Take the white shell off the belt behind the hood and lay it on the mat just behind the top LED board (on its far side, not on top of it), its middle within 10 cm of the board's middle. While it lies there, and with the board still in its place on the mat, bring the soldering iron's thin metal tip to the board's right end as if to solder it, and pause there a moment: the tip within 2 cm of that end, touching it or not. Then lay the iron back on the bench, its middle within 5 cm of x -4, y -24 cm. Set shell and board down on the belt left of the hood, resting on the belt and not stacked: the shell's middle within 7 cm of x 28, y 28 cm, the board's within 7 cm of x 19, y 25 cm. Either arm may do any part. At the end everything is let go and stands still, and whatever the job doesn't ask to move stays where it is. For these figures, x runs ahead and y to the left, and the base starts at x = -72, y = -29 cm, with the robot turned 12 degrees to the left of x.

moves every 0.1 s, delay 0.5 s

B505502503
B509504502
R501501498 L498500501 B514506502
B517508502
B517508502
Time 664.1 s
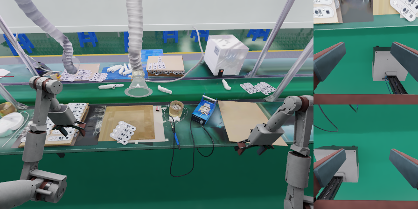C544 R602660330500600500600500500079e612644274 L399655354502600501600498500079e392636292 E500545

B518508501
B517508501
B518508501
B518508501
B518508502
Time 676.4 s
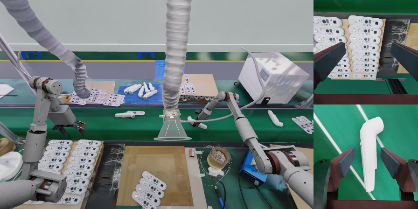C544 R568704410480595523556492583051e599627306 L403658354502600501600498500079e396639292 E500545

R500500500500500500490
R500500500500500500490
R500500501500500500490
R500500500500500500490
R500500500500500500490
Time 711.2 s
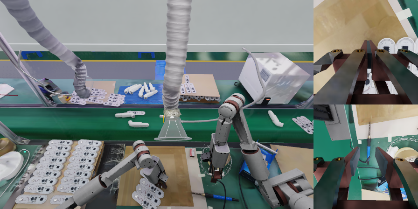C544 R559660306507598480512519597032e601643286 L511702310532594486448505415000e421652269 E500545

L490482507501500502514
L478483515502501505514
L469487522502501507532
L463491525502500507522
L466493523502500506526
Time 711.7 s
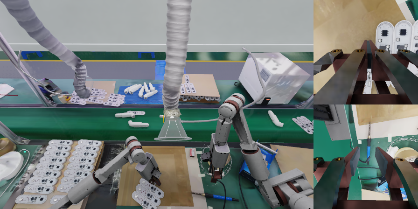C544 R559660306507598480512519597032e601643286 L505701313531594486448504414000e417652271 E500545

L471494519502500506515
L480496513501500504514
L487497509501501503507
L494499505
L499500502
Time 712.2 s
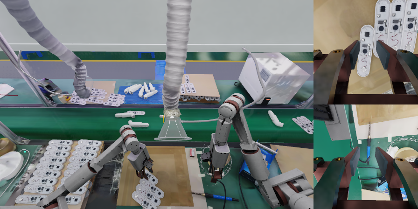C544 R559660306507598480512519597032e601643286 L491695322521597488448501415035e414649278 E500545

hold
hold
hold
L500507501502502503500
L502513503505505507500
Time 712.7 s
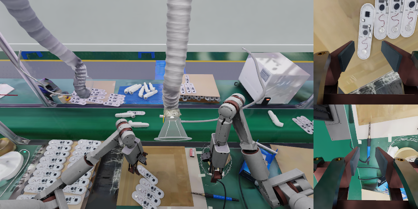C544 R559660306507598480512519597032e601643286 L483693327516598490447500415051e411647282 E500545

L503516503507507509500
L503517503507508510500
L502515501504505507500e514504492
L502511500502502502500e513507486
L502510498
L500510499
L500506500500500500460
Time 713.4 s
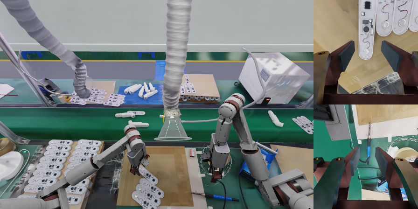C544 R559660306507598480512519597032e601643286 L483698329505600497441500420051e412646284 E500545

L500502499500500500460e504502495
L500500499500500500460e505502496
L500500499500500500468
L500500500500500500468
L500501500499500500468
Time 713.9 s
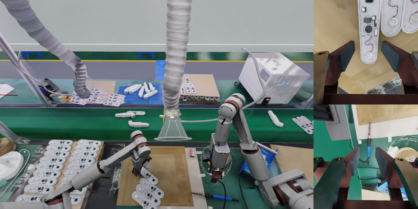C544 R559660306507598480512519597032e601643286 L484703329501600500438501422046e416647281 E500545

L500494500
L500488500
L500483500
L500479500
L501482501e509500499
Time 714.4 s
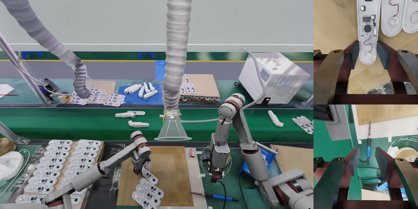C544 R559660306507598480512519597032e601643286 L484704330501600500437501422033e417648280 E500545

L501488501e509501497
L502494499
hold
hold
hold
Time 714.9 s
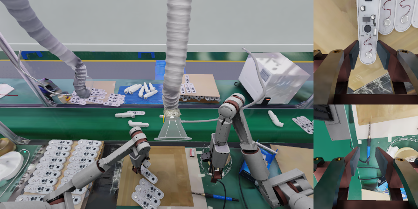C544 R559660306507598480512519597032e601643286 L484696329500600499437500422033e418647281 E500545

L497500508500497500490
L495500517501495500490
L490500530500491500490
L486498541500487501490
L483497550500484501490
L482497554500484500490e495479532
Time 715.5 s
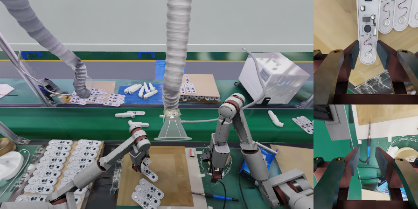C544 R559660306507598480512519597032e601643286 L484694330501600499438500421033e420647282 E500545

L481497557501483500490e493476534
L479497557501483501490
L480497556500482501490
L481497556500480500490
L483499552501484500490e500468532
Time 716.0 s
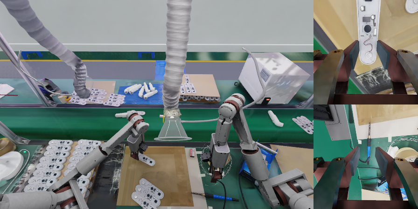C544 R559660306507598480512519597032e601643286 L478694349500600499456499410033e422641290 E500545

L484501548501489500490e498465532
L486512533500493501490
L492522518500496500490
L498523506
L499519501
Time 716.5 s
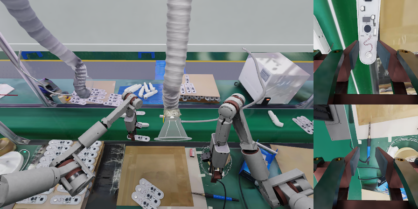C544 R559660306507598480512519597032e601643286 L468694378500600500488500401033e422628305 E500545

L500514500
L500511499e495497504
L500505500e494497504
L497501501
hold
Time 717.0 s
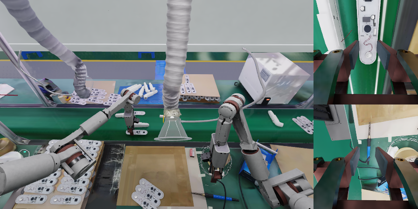C544 R559660306507598480512519597032e601643286 L463702390500600500498500400033e422619313 E500545

hold
hold
L499501500500500500514
L499501500500500500512
L500493500500500500510
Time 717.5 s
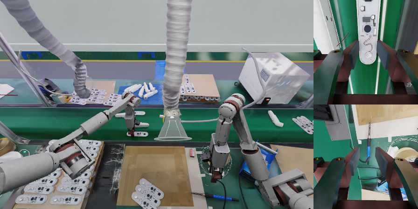C544 R559660306507598480512519597032e601643286 L464706390500600500497500400033e422619314 E500545

L500486499
L499475499
L497467498e486494506
L487466492e475501501
L475468486
L469474481
L467478478
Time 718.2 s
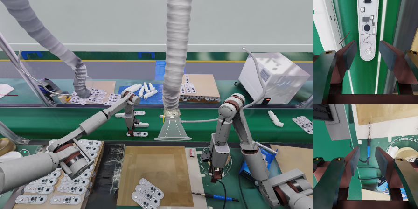C544 R559660306507598480512519597032e601643286 L463702390500600500497500400043e420619314 E500545

L472483481
L478487485
L484491489
L489494493
L495497496
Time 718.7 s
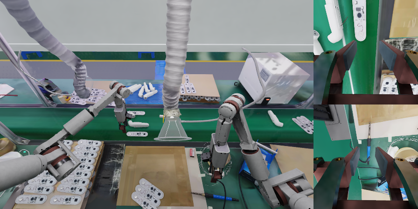C544 R559660306507598480512519597032e601643286 L453684383500600501497501400043e408622312 E500545

hold
hold
hold
hold
hold
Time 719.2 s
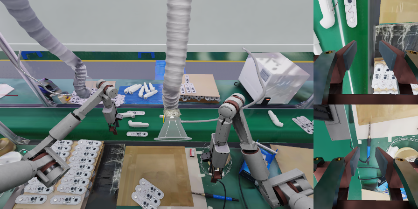C544 R559660306507598480512519597032e601643286 L444679377500600501497501400043e398625308 E500545

hold
hold
hold
hold
hold
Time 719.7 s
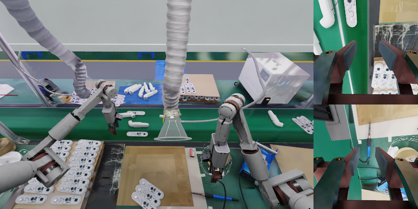C544 R559660306507598480512519597032e601643286 L444678377500600501498501400043e398625308 E500545

hold
hold
hold
hold
hold
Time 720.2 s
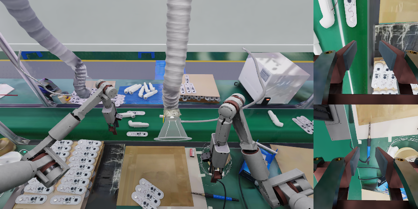C544 R559660306507598480512519597032e601643286 L444678377500600501498501400043e398625308 E500545

done
